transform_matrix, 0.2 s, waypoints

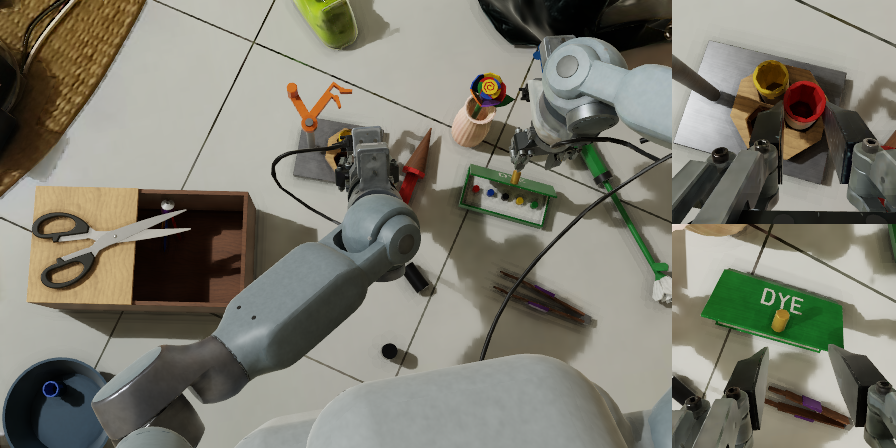R 367 -283 139, -12 1 -99, -9 -100 0, 41. L 452 -44 68, 57 -4 -82, -8 -100 -1, 24. Camera 115 53 1435, 16 -3 -99, -17 -99 0
right matrix: 0.989 -0.087 -0.123 0.367 -0.086 -0.996 0.013 -0.283 -0.124 -0.003 -0.992 0.139; gripper: 0.041
left matrix: 0.816 -0.082 0.573 0.452 -0.075 -0.997 -0.036 -0.044 0.574 -0.014 -0.819 0.068; gripper: 0.024

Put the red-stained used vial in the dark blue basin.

right matrix: 0.988 -0.086 -0.126 0.367 -0.085 -0.996 0.011 -0.283 -0.126 0.000 -0.992 0.139; gripper: 0.042
left matrix: 0.810 -0.091 0.579 0.449 -0.077 -0.996 -0.049 -0.039 0.582 -0.005 -0.814 0.105; gripper: 0.000
